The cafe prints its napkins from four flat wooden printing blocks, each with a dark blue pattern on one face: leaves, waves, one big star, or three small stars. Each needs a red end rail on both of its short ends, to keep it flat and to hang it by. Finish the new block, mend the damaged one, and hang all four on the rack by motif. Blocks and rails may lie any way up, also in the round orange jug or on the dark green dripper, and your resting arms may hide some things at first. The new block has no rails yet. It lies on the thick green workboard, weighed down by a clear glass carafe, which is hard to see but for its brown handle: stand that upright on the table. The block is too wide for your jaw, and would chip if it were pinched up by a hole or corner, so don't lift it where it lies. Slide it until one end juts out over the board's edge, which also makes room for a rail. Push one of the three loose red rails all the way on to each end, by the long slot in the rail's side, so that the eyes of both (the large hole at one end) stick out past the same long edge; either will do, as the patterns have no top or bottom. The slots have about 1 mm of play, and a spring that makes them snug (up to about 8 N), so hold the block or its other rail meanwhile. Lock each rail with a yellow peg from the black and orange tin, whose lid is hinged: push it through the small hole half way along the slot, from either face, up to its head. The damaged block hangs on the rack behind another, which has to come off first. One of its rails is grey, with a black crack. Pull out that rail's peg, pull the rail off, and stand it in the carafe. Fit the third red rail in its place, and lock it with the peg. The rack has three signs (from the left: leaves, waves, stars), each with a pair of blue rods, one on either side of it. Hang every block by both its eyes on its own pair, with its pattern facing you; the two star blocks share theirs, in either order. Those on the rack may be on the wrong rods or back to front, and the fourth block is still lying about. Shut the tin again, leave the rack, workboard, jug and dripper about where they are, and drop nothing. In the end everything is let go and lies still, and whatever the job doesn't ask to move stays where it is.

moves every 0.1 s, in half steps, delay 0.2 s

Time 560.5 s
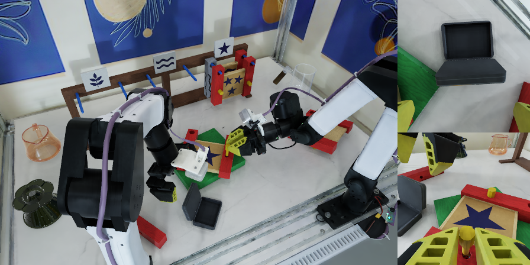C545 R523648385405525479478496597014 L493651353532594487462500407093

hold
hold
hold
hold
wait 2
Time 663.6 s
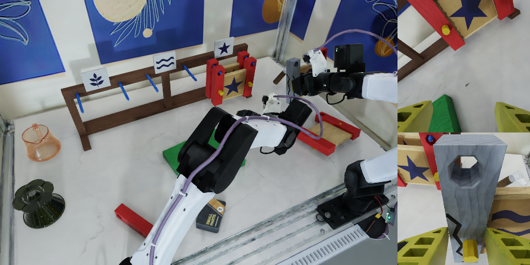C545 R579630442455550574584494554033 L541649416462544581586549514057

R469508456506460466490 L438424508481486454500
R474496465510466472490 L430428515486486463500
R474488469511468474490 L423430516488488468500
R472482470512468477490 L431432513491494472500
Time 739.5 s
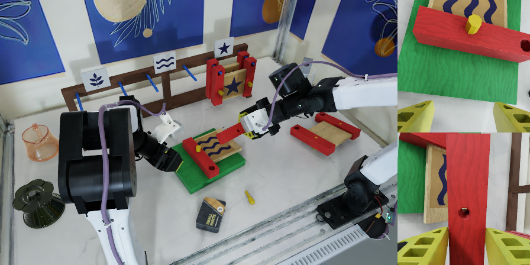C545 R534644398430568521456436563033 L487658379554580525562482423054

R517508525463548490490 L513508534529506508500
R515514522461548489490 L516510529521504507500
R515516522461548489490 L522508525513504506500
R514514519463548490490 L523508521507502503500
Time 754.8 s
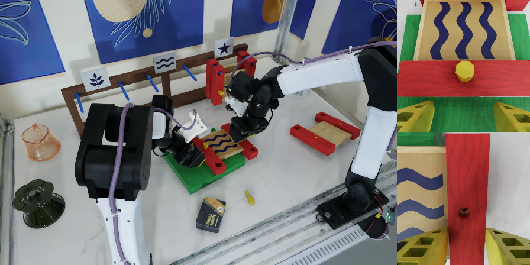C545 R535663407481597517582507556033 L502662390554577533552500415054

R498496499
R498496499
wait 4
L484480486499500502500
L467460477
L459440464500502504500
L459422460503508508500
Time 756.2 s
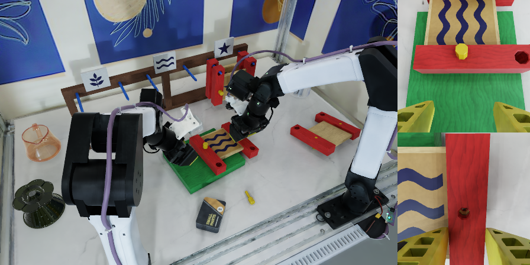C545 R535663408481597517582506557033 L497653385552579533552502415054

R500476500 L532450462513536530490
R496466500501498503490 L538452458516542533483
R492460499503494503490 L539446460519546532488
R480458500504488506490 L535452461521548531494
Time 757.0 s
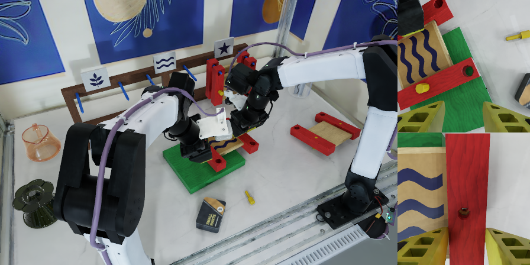C545 R534657409481597516581506559033 L511642374544586524512521403034

R443502475498446490490 L528474466521550531500
R449524467496442485490 L524478469520550533500
R454532465496442485490 L522482470518548534500
R451528468499448493490 L519486476517546536500
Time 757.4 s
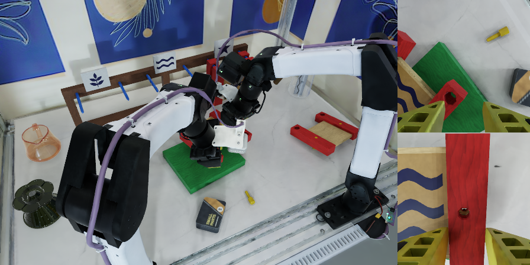C545 R526651409479596517569502573033 L518641368539590520485527405034

R447526472503454499490 L519494478516546538500
R453528477503466503490 L517506481515546540500
R459530484502474505490 L516516483512544542500
R465532491501482507490 L516524488511544544500
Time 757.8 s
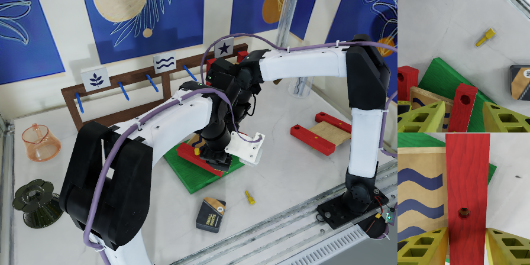C545 R521654406482597513552498585033 L524639364531593520460532414034

R469534495501486507490 L516526489513544545500
R475540493500490504490 L517530490514544543500
R479544489498490504490 L518532493516544542500
R481542488497490501490 L522538494517544540500
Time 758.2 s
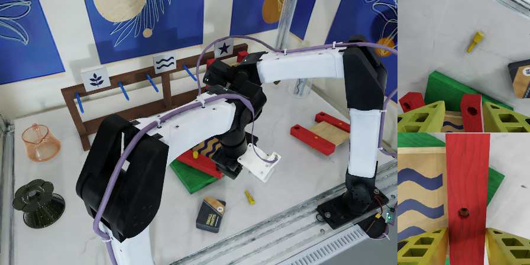C545 R519654406480597514547497588033 L530643360519596519438527427034

R483538488497490501490 L526542496518546538500
R481532488497490503490 L530552496520548535500
R483530488498490504490 L531556498520546533500
R483530488497492503490 L519548502517536527500
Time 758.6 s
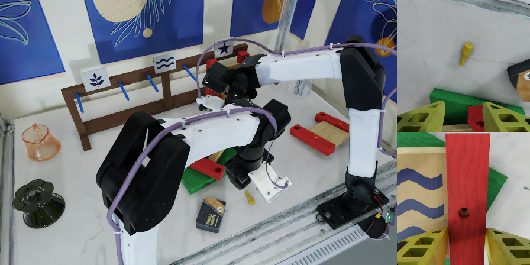C545 R518656406480597514547497588033 L535650356508597521420519444034

R484528486497492501490 L509548504515526522500
R486524487497492501490 L501544507512520516500
R489516491497494503490 L499544506511518516500
R494508493 L502538505509516515500
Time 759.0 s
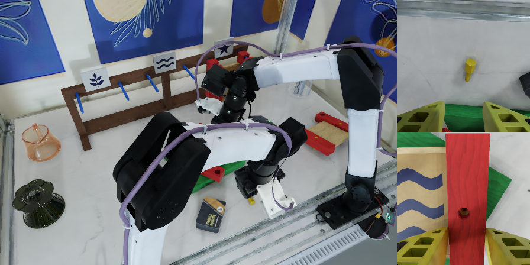C545 R517658405479597514545497589033 L540657354504596526410515458034

R498506495 L501534507507512514500
R501504498 L497530507506510511500
R503504499 L493530506504508511500
R503504499 L489530504503508512500
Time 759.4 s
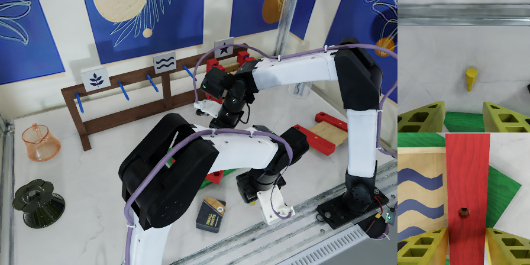C545 R516659404477597513544498590033 L541661354504596529408515463034

L491530505503506512500
L491530505503506512500
L489526504503506512500
L490520502501506512500
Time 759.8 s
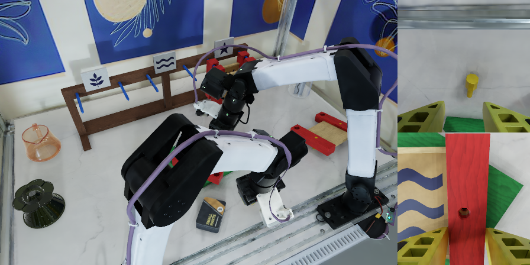C545 R516660404477597512543499590033 L541664355504596529408515464034

L490516502501506512500
L488514501501506512500
L488514501501506512500
L488514501501506512500
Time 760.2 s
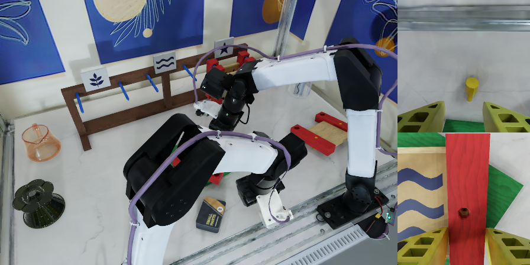C545 R516660404477597512543499590033 L541665355504596529408515464034

L489512500502506510500
L491508500501504507500
L496502500
hold
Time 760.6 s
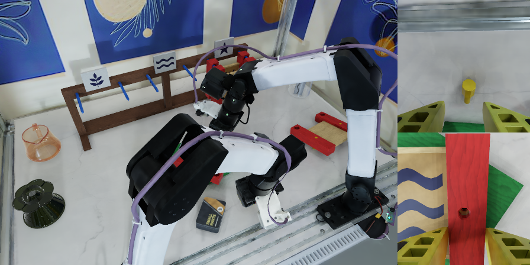C545 R516660404477597512543499590033 L540667355501595530407512466034

hold
hold
hold
L503504499
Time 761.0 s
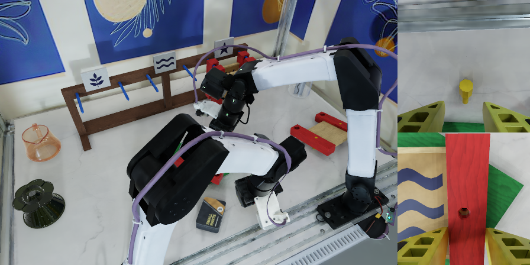C545 R516660404477597512543499590033 L540667355500595530406511467034

R502502501 L503512499
R503502499501500498522 L503518499
R502502501501500498522 L502522496500500500500
R502500501501500498519 L499518497
L502516496
L501516498
L499516497
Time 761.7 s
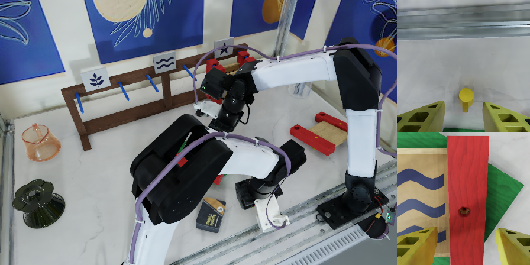C545 R516660404477597512543499590053 L540670355500595530406511467034

L499512497
L498506499
hold
L498504499
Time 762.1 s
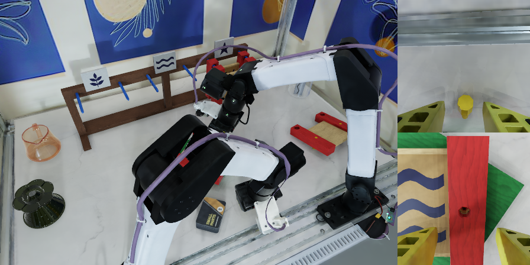C545 R516660404477597512543499590053 L540672355500595530406511467034

L497504497
L496504498
L498502499
hold
hold
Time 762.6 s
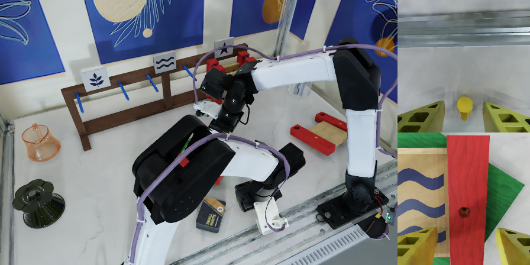C545 R516660404478597512543499590053 L540672355500595530406511467034

hold
L500500500501500498495
L500500500501500498495
L500498500500500500490
L502496501500500500490
L502496501500500500490
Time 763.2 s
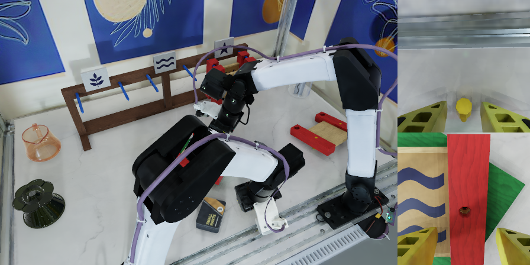C545 R516660404478597512543499590053 L540672354500595531406511467028

L502496501500500500490
L502496501500500500491
L502496501500500500493
L502496501500500500494
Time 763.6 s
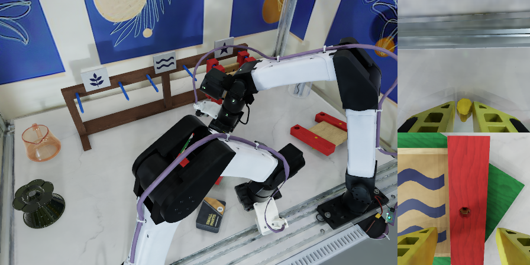C545 R516660404478597512543499590053 L540672354500595531406511467014

L502496501500500500495
L502496501500500500505
hold
hold
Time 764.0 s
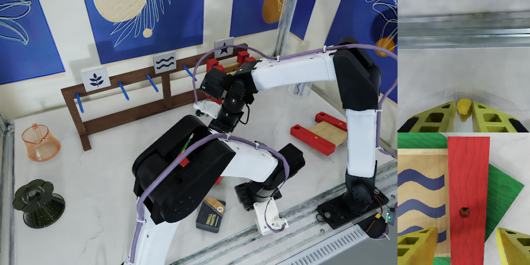C545 R516660404478597512543499590053 L540672354500595531406511467014

hold
hold
hold
hold
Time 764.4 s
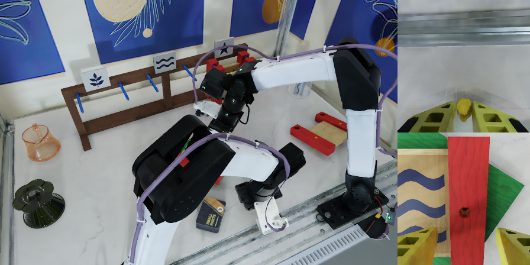C545 R516660404478597512543499590053 L540672355501595531406511467014

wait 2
R503486499 L500480500
R505472498 L500462500
R508460497 L498446505499492493500
R511450494 L492436508497484486500
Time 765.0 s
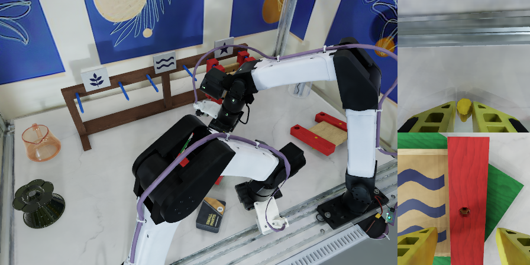C545 R516659404478597512543499590053 L540671355500595530406510467014

R519448495 L488440512493472475500
R528444497500502500500 L490444518490464467500
R553444504497506497500 L495452522487462459500
R575442513494508493500 L504458517486462457500
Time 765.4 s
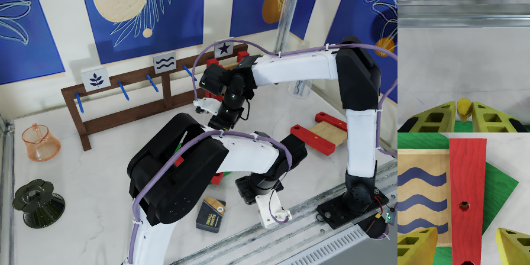C545 R517657404480597511543499590053 L540666356501596529409513461014

R569448513495508496500 L511462509490472463500
R579460515492510494500 L516462507492476464500
R585468511490510493500 L519462511493478462500
R596474509487512490500 L517460516492476459500
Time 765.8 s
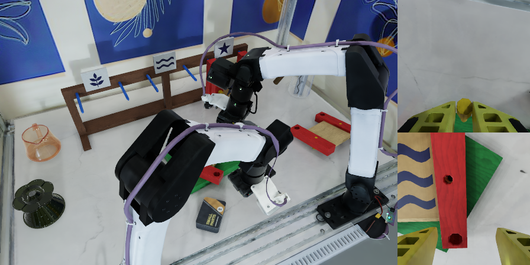C545 R525653405486599509547499588054 L537663359508597525419521445014

R607482505485516489500 L518456519492474457500
R611490496483516488500 L522454520493476456500
R610494489483516488500 L524452519496476455500
R608492488482516490500 L523452521496476455500
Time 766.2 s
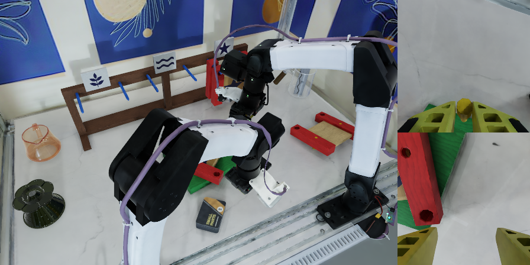C545 R537651410492600506554499584054 L537661361515597521429525434014

R606492487482518490500 L523452523494476454500
R606492487484518491500 L521454522493478456500
R605494485484518493500 L519456521493478456500
R606494483484516491500 L521452522494478454500
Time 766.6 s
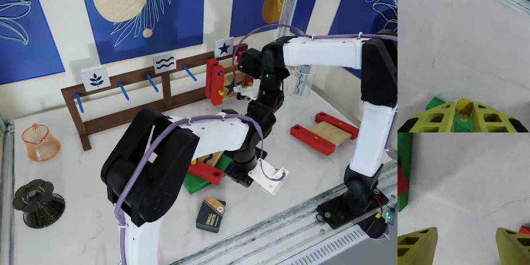C545 R552652412500600500562500578054 L538658364526595520442532425014

R603494484484516491500 L520448524495478452500
R604496482484514491500 L517448525495480452500
R606498483486516492500 L517448525494480454500
R607498481487516490500 L517448525496480455500
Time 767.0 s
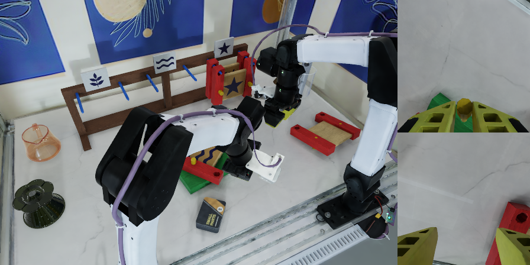C545 R566653414504600494570501571054 L538655367536591520456535417014

R606498483490516489500 L517446527496480455500
R607498481491518490500 L515442531497482453500
R605500480492518488500 L512442532497482453500
R576496476493512490500 L509438539496478448500
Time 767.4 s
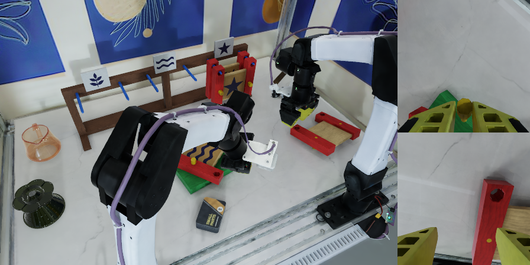C545 R581655416508599488578501563054 L538653371545587520471535411014

R542492473496504494500 L507434544494476445500
R522490470 L501434553493474440500
R515490470 L497432557493474440500
R515490471 L493438560492476440500
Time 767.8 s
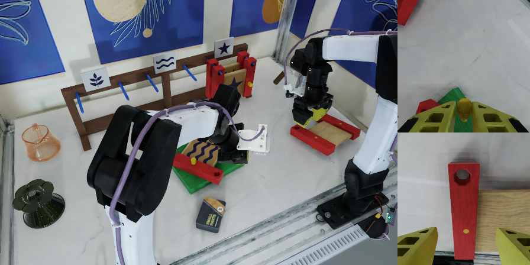C545 R591655417510599487583499556054 L536649378556580523490534406014

R515492471 L489444561492478440500
R512492477 L479454563489478441500
R506494485 L472468564488478442500
R504498491 L462480562485478443500
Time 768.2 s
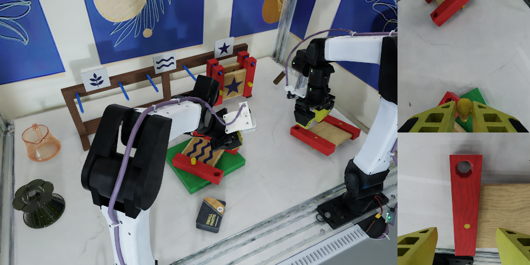C545 R592655415511598486582499557054 L532642388568567530514528405014

R502502495 L456482560487480446500
L472480540493488456500
L472482534495492461500
L474486526496494463500
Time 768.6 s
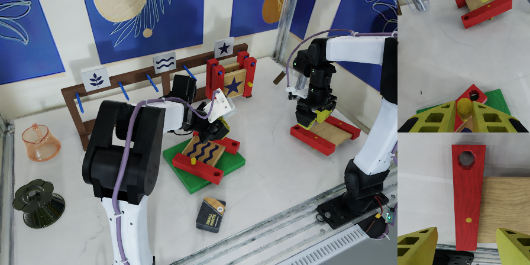C545 R592654413511598485582499558054 L523642398575556537535514408014

L467492525498494464500
L467494520498494469500
L478498515500498474500
L490500509505502478500
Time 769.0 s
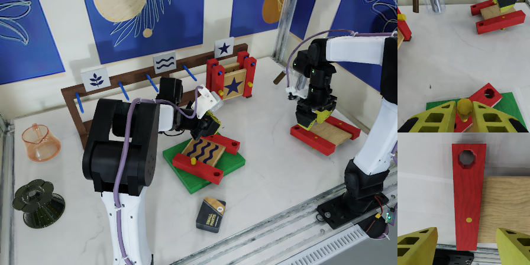C545 R592654413511598485582500558054 L517643403578548541545504411014

L494504504506504481500
L494502499505504485500
L496500500507506488500
L498498499509506489500
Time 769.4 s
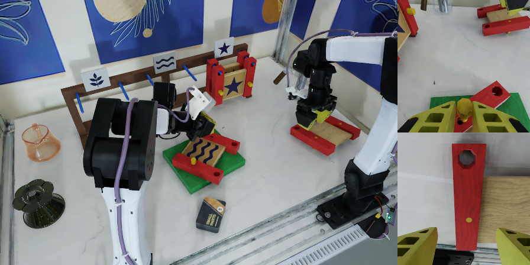C545 R592654413511598485582500558054 L515645405579545542548499412014

L499504497509508489500
L500510496507506490500
L500508496507506490500
L498500495508506491500
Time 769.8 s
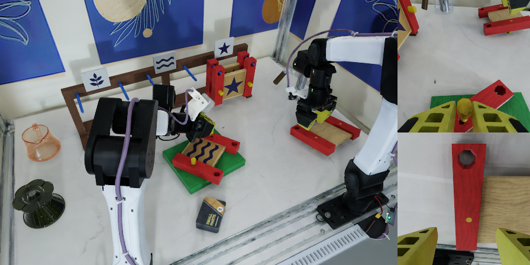C545 R592654413511598485582499558054 L515647406579544543548498412014

L500494496508506491500
L500490496508506491500
L498492495508506491500
L499492493508506491500
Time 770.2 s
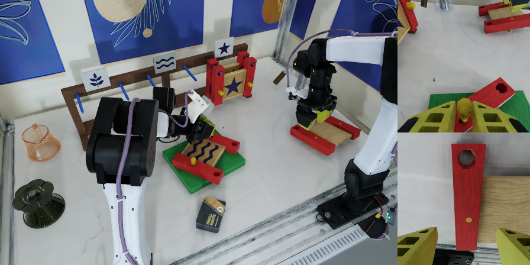C545 R592654413511598485582499557054 L515648406579544543548498412014

L500492496508506492500
L502490501507506494500
L504490502506504496500
L502494501
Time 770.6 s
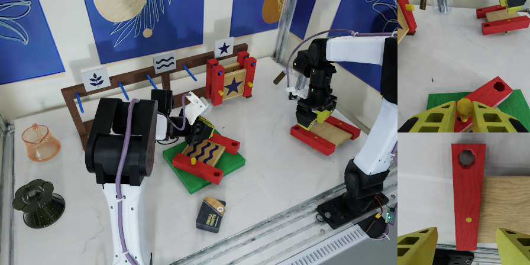C545 R592654413511598485582499557054 L514648405581541542547498412014

hold
hold
hold
hold
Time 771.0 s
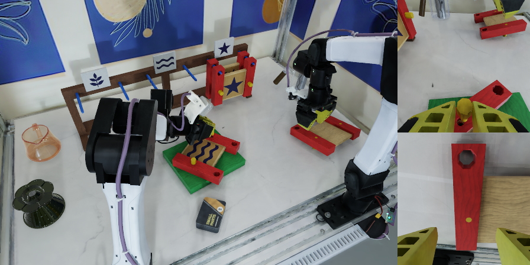C545 R592654413511598485582499557054 L515647405583538542545500411014

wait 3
L497508503
L496514505
L497518507
L498516505
L499506506
L499498506
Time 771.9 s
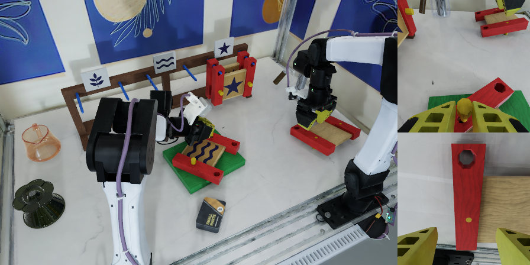C545 R592654413511598485582499557054 L514649406582539541546498411014

L499498506
L500498504
L500498504
L500498504
L500498504
hold
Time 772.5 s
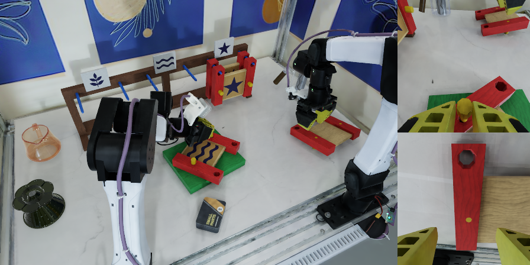C545 R592654413511598485582499557054 L514650406582539541546498411014

L501498503
L501496503
L501496503
L501496503
L501496503
L501496503
L501496503
L501496503
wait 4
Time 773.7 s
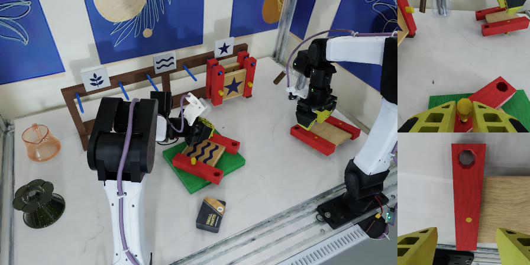C545 R592654413511598485582499557054 L514649406582539542546499411014

hold
L502504501
L503508503
L503510503
L504512502
L502512501
L502512501
L503514499
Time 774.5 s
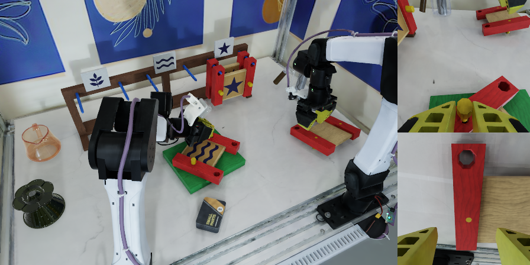C545 R592654413511598485582499557054 L514650407582538542546499411014

L503516497
L502516496
L502516496
L500516496
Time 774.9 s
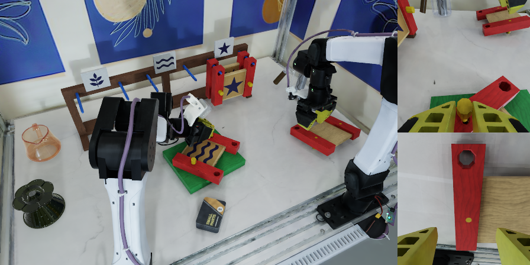C545 R592654413511598485582499557054 L514651407582538542545500411014

L502516496
L502516496
L501516494
L498514495
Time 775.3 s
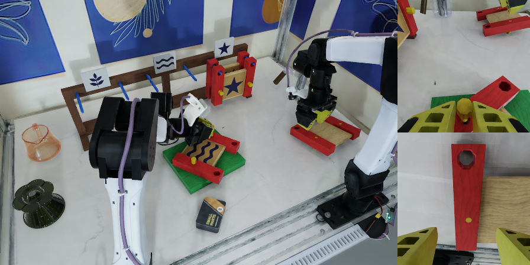C545 R592654413511598485582499557054 L514651407583538542545500411014

L498514495
L498512495
L500508496
hold
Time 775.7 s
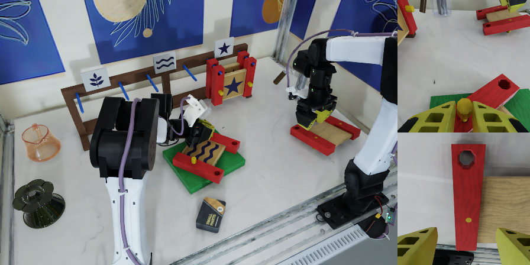C545 R592654413511598485582499557054 L514652407583538542545500411014

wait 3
L498508499
L500518500
L500524500
L501532498
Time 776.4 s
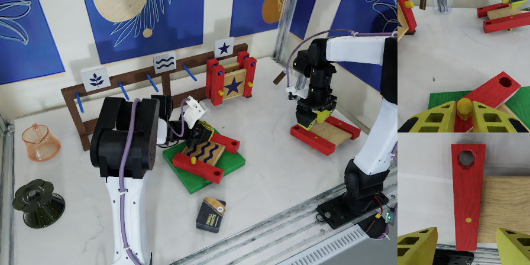C545 R592654413511598485582499557054 L514653407582538542546500411014

L499536497496498500500
L498534495493498501500
L496534494490498502500
L496532494490498502500
